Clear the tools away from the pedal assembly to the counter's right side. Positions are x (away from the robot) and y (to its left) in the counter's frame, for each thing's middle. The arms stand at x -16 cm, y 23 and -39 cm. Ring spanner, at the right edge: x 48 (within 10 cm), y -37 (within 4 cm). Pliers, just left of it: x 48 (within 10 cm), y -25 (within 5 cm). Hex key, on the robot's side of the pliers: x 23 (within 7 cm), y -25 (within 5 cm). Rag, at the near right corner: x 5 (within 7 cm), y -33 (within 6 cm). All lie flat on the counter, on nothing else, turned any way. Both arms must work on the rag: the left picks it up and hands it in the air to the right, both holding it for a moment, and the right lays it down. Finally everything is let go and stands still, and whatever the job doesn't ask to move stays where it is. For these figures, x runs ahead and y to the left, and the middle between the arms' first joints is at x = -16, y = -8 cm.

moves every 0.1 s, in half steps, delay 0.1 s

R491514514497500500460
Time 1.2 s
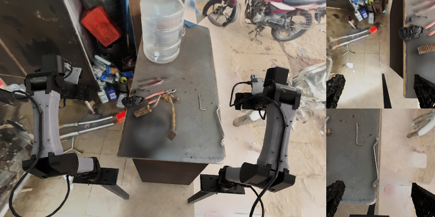C558 R592660356502589546600500495094 L413658364501588548600503493094

R482530530493500500460
R473550547488500501460
R469562560487502502478
R472560563488506501488
R472556563490506500500
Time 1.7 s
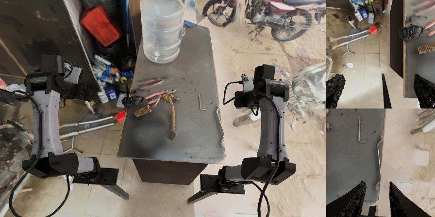C558 R587667362500592539600500499034 L413658364501588548600503493094

R471556566490508500500
R470560564488508501500
R477546549491508502500
R477542549491506502500
R475540553491506502500
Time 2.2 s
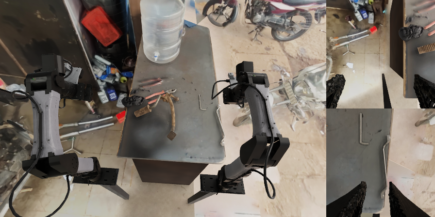C558 R581680373500596529600500498034 L413658364501588548600503493094

R467548564488506501500
R473536552493504500500
R474536549493506500500
R472536550493506500500
R466546562488504501500
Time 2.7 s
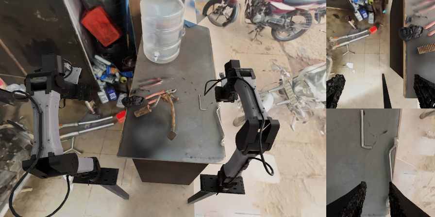C558 R576690382500598520600501498034 L413658364501588548600503493094

R473542547488504501500
R474544542487504499500
R472544540486504501500
R465552548484504502500
R470548530483504500500
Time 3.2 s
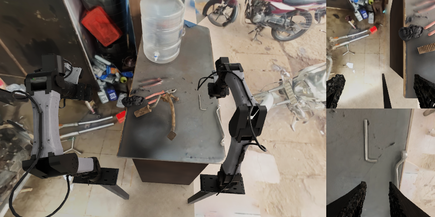C558 R571699394499599515600501498034 L413658364501588548600503493094

R471554518480504500500
R472552516478504501500
R469554522478504501500
R474550509478502501500
R478548494478502501500
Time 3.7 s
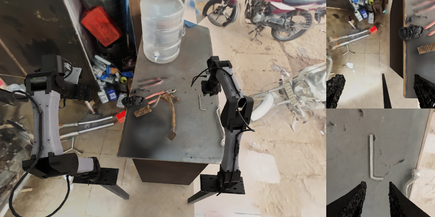C558 R567710404499600510600501498034 L413658364501588548600503493094

R481540484480502500500
R483536487483504500500
R483536487484504502500
R485534486484502502500
R487524485486502501500
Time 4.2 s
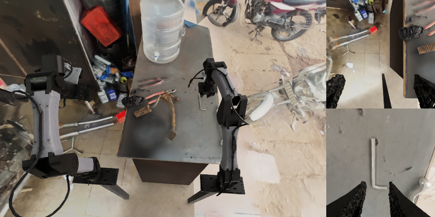C558 R565717406499600505600501497034 L413658364501588548600503493094

R488520484488502501500
R489520481488502501500
R490524480488502501500
R490530480488502501500
R490532480488502501500
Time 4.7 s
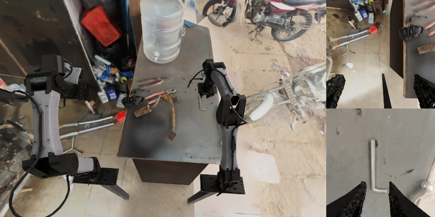C558 R565719406500600504600501497034 L413658364501588548600503493094

R490528483490502500500
R488520487491502502500
R489518488491502502500
R489516488491502502500
R489516488491502502500
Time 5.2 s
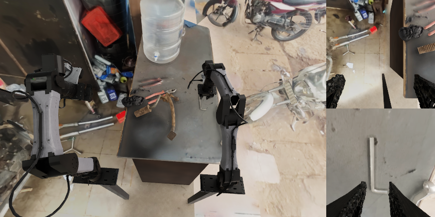C558 R565720406500600502600500497034 L413658364501588548600503493094

R489516488491502502500
R489516488491502502500
R489516488491502502500
R489514488493502500500
R492506489
R494498492
R498496491
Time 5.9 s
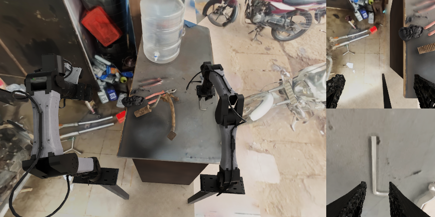C558 R564723405500600500600500497034 L413658364501588548600503493094

R500496493
R500496493
R500496493
R500496493
R500496493
R500496493
R500496493
R500496493
R492506496
R486516501498502501500
R484530502
R487540502
R492548506
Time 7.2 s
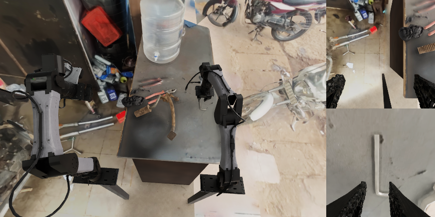C558 R562724405500600499600500496034 L413658364501588548600503493094

R498556507
R499558508
R499558508
R499536508
R499518508
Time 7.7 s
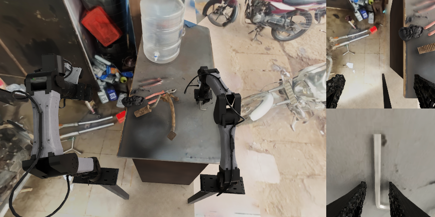C558 R562731404500600497600500496034 L413658364501588548600503493094

R498518507501502502466
R498518507501502502466
R500518507503502500486
R502518506502500499495
R504518505502500499495
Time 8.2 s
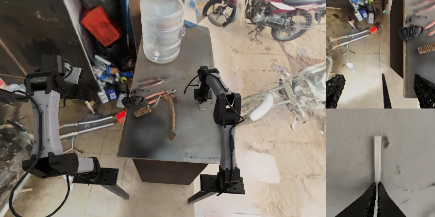C558 R561731404499600498600501495005 L413658364501588548600503493094

R502518506502500499495
R504506505
R504494505
R502468506
R502442506
R504420502
R506412491500500497495
R506418481502500499495
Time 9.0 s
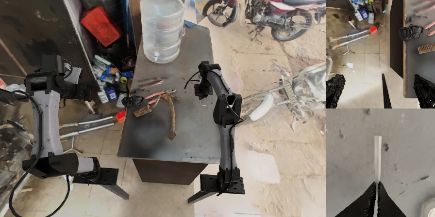C558 R561722408498600503600502495006 L413658364501588548600503493094

R507424475503500498495
R497438465499500498495
R486440463498500497495
R481450464
R481462467502500499495
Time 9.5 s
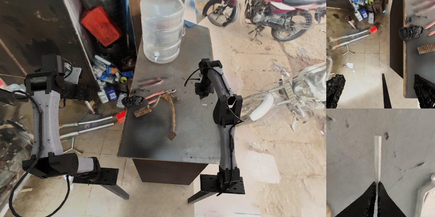C558 R559717404498600498600501495006 L413658364501588548600503493094

R489470471
R497472485507502500495
R498474497510502500495
R495474504514502499495
R494474502514500499495
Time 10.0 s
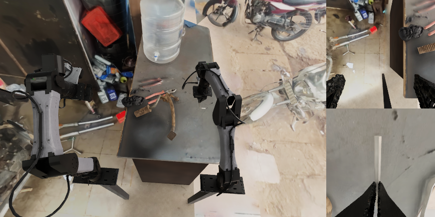C558 R557718398499600492600500495006 L413658364501588548600503493094

R492472503516500501495
R492470506516500501495
R495470506516500501495
R496468508516500501495
R499466508516500501495
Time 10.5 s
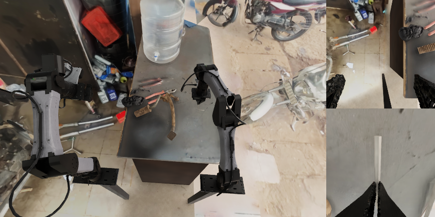C558 R556721396500600492600500495006 L413658364501588548600503493094

R500464510516500501495
R500462510516500501495
R500462510516500501495
R500462510516500501495
R500462510516500501495
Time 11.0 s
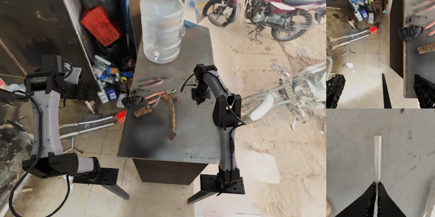C558 R556721396500600492600500495006 L413658364501588548600503493094

R500462510516500501495
R502464509513500501495
R500464507513500501495
R500464507513500501495
R500464507513500501495
R500464507513500501495
R487472489513500501495
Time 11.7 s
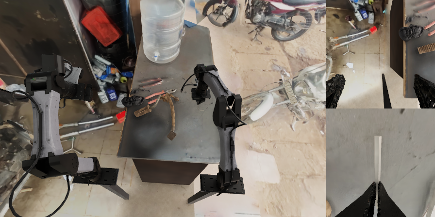C558 R556721396500600493600500495006 L413658364501588548600503493094

R473482473513500501495
R460502455510500500495
R452520455510500500495
R465522476508500501495
R480528497511502502495
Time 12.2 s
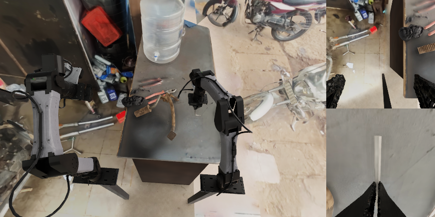C558 R549721386500600494600500496006 L413658364501588548600503493094

R489532513512504503495
R498538511510504503495
R497534512510502503495
R496530515508502501495
R498520514508500501495
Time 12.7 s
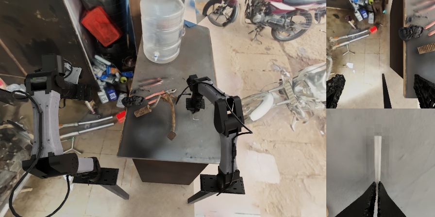C558 R548728385500600496600500495006 L413658364501588548600503493094

R497518512506500501495
R499522508
R499526506
R500530503
R501522502
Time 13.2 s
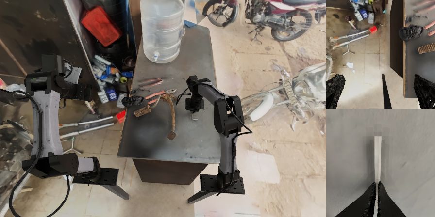C558 R548730386499600499600501495006 L413658364501588548600503493094

R501512502
R500510500
R500510500
R500512500
R500512500
R500512500
R500510500
R500510500
R500512500
R500510500
R503510500
R503512500
R500510500
R500510500
R500504500500500500529
R500496500500500500529
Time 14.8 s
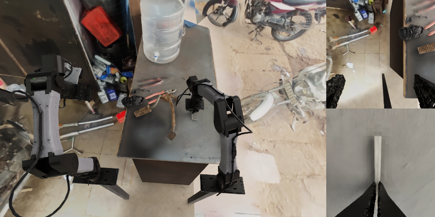C558 R547731386499600499600501495009 L413658364501588548600503493094

R500496500500500500520
hold
R500476500
R500454500
R504426499503498500500
R508406497507498500500
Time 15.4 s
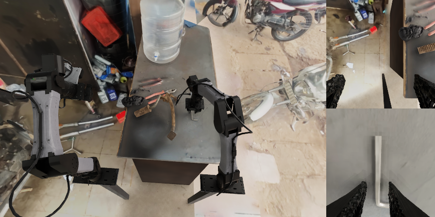C558 R547729387499600499600501495033 L413658364501588548600503493094

R535408487516496498500
R562418479525492497500
R571442475525490497500
R588462488532488494500
R594474503541488492500
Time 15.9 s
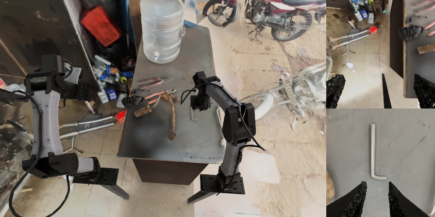C558 R553714381497600509600503497033 L413658364501588548600503493094

R580482508538486492500
R581476515544486492500
R584474523551484492500
R571480520542486494500
R574480520544484492500
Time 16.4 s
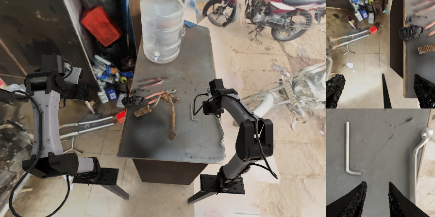C558 R568712376499596527600501501033 L413658364501588548600503493094

R573480526547482493500
R582496514547482493500
R575500517545482494500
R550494528539482496500
R523502535532484496500
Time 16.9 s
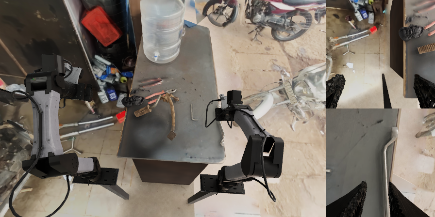C558 R583714372500590544600498505033 L413658364501588548600503493094

R508504538528486497500
R505512531522490496500
R507508527518492497500
R509508526515494497500
R509510526513494498500
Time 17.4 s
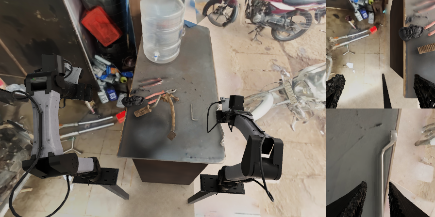C558 R584717374498586551600497509033 L413658364501588548600503493094

R510516520510496497500
R509522518509496498500
R509518516509496498500
R509518516508496497500
R509518516508496497500
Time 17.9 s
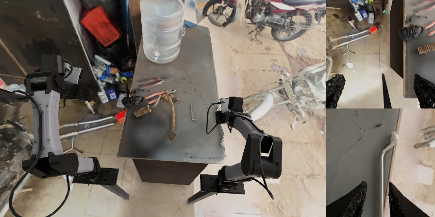C558 R584719375498585553600496509033 L413658364501588548600503493094

R509514516506496498500
R509512516506496498500
R509508516506496498500
R508506514506496498500
R508506514506496498500
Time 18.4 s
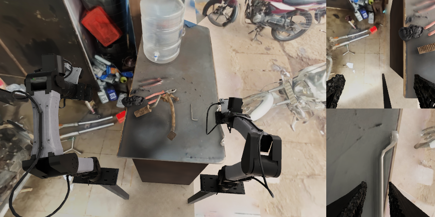C558 R584721375498584554600496509033 L413658364501588548600503493094

R508506514506496498500
R508506514506496498500
R509506513506496498500
R508506511506496498500
R507506510
R506504508
R506504508
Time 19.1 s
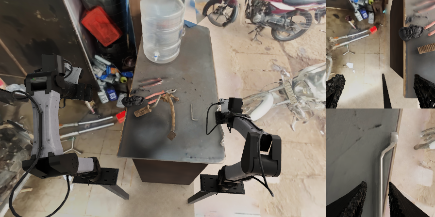C558 R584721376498584555599496510033 L413658364501588548600503493094

R506504508
R506504508
R506504508
R506504508
R506504508
R505504506
R502502503
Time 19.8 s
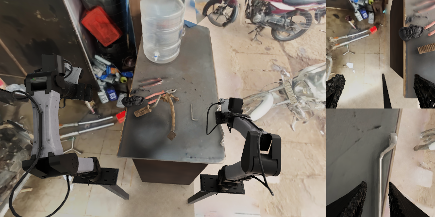C558 R585721376498583555599495510033 L413658364501588548600503493094

hold
hold
hold
hold
hold
R500510500498502501495 L511512515500506497466
